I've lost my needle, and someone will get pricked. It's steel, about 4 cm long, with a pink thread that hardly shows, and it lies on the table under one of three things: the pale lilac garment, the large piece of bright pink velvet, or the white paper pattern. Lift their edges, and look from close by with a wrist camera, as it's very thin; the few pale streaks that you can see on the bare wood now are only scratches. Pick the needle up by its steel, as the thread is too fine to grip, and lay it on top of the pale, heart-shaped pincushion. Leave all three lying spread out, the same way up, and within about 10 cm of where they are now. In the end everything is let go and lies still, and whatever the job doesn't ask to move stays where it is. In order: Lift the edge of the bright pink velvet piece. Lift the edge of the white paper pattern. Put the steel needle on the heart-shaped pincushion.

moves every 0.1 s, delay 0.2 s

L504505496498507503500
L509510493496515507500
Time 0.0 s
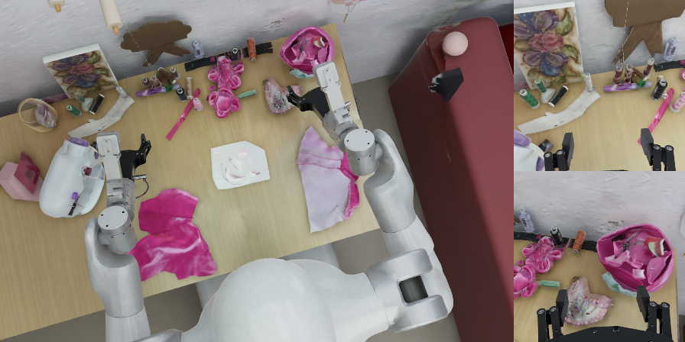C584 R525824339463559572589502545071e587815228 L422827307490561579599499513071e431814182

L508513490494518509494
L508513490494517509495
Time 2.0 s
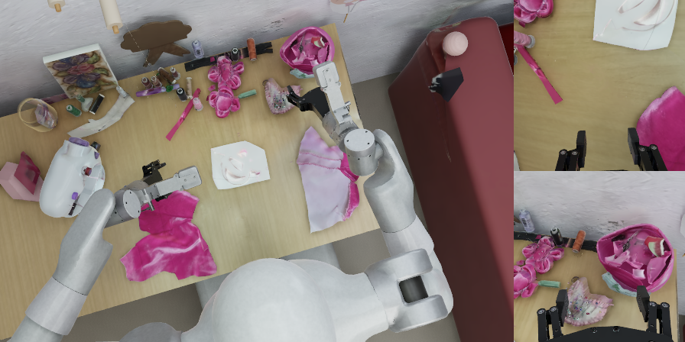C584 R525824339463559572589502545071e587815228 L443851289523591534529526408043e390780198

L511511492495518508494
L511510493495517508500
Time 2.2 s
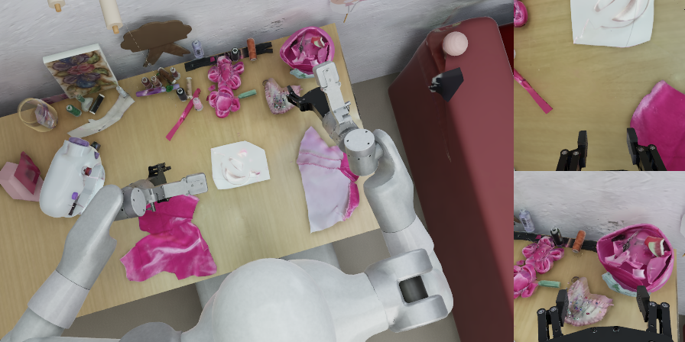C584 R525824339463559572589502545071e587815228 L445853287522594528515525404040e390780201

L511510493495517508495
L511511493495518508500
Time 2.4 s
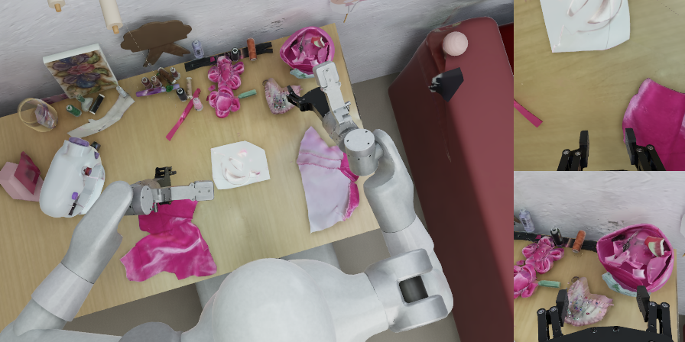C584 R525824339463559572589502545071e587815228 L446855285519596522502522402037e391781205

L510511493495518508495e503494527
L511511493495518507500e503492528
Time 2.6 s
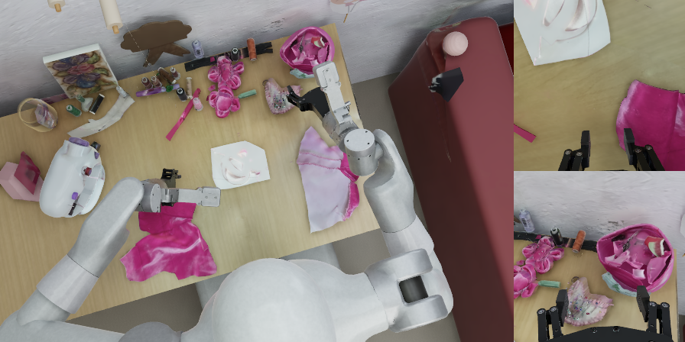C584 R525824339463559572589502545071e587815228 L449859282515598514484516403034e392781211

L508509494495516507494
L507508495496513507500
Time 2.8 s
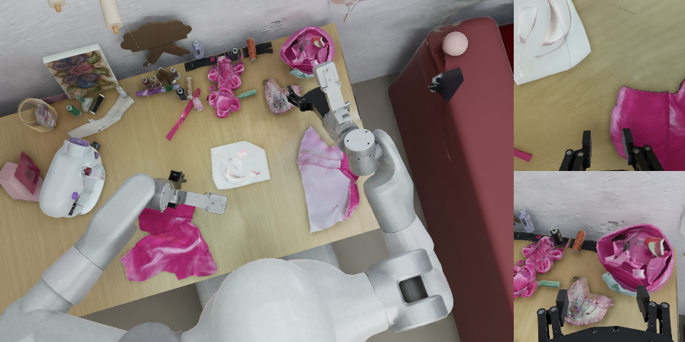C584 R525824339463559572589502545071e587815228 L451861281511599509472511405031e393780217

L507507496497511505500
L505504497499507502500e500488516
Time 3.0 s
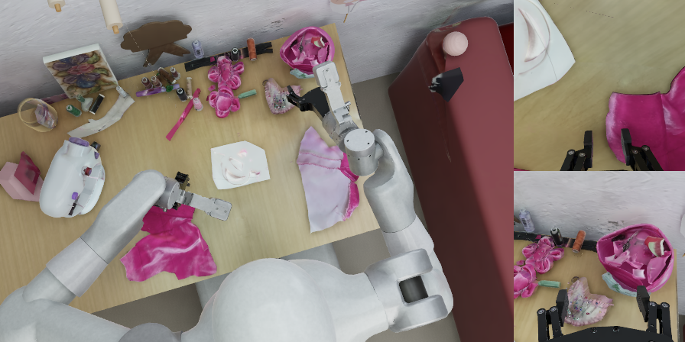C584 R525824339463559572589502545071e587815228 L452862280508600506465508407028e394780219

L503503498499505502500e499484516
L500502499499506504500
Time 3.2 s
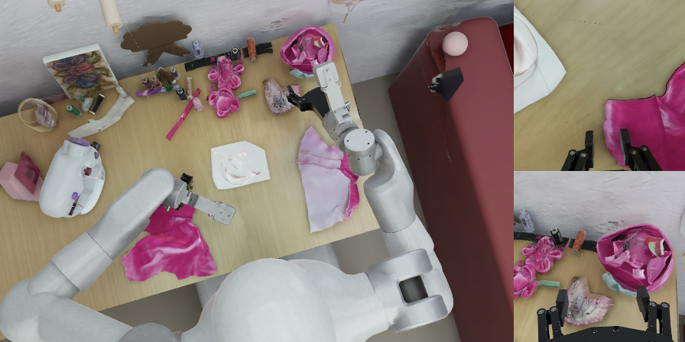C584 R525824339463559572589502545071e587815228 L454863279507600504460506409027e395778222

L504504498498507504500
L504505497498508504500
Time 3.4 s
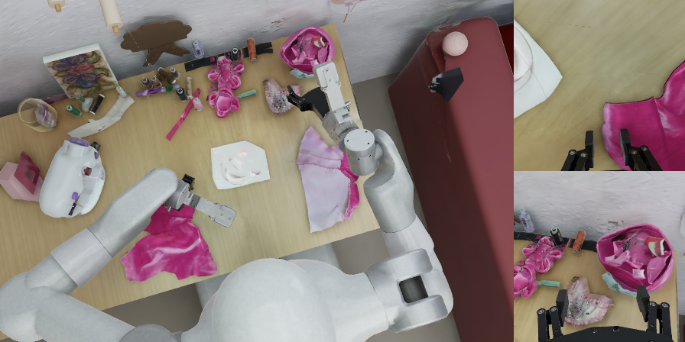C584 R525824339463559572589502545071e587815228 L453864279504600503456505410027e395776225

L504504497498508503500e504487519
L502502498499504502500e502486515
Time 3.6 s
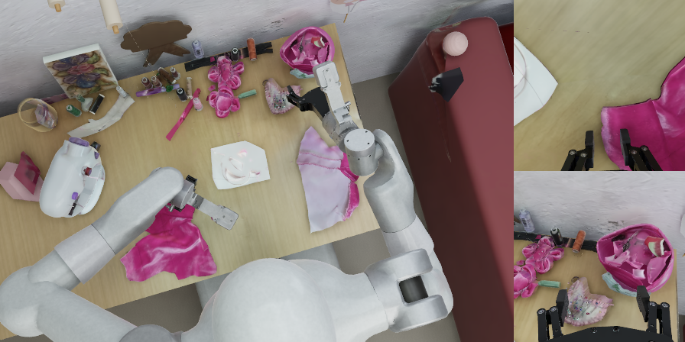C584 R525824339463559572589502545071e587815228 L454865278502600501451502413027e396775228

L498500502
hold
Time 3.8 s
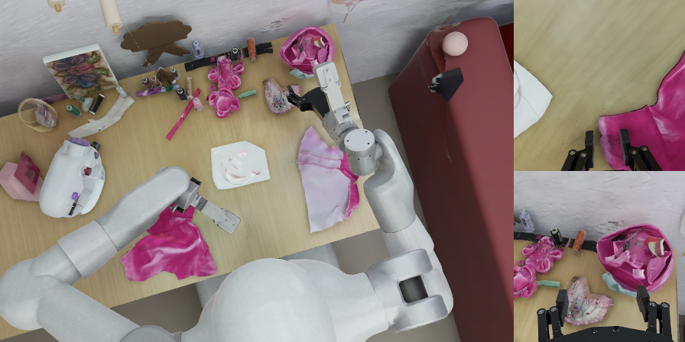C584 R525824339463559572589502545071e587815228 L455865277500600500448500415027e397773230

hold
hold
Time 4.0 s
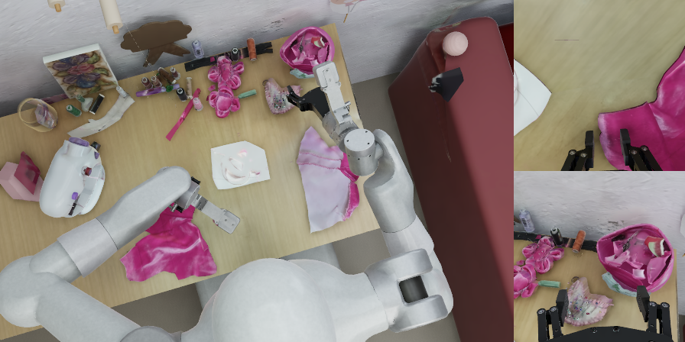C584 R525824339463559572589502545071e587815228 L455865277500600500448500415027e397773231

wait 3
L499503503
L499506504
L499507502
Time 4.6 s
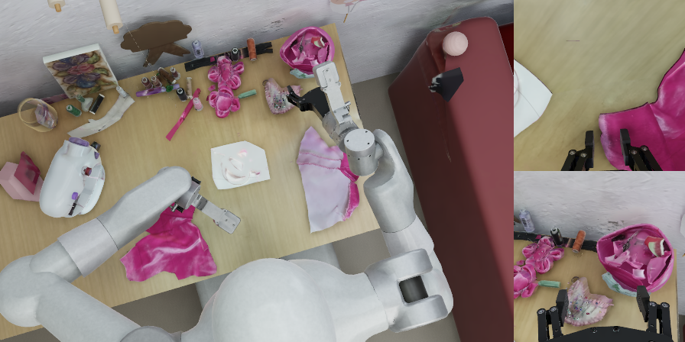C584 R525824339463559572589502545071e587815228 L454866278500600501448500414027e397773231

L500507500e501491508
L500507499e501489510
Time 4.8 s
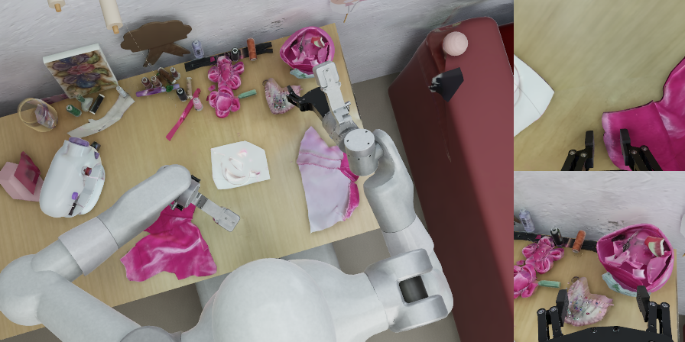C584 R525824339463559572589502545071e587815228 L454867279500600501448501414027e397773232

L498504501500501501488
L499503500499501500488
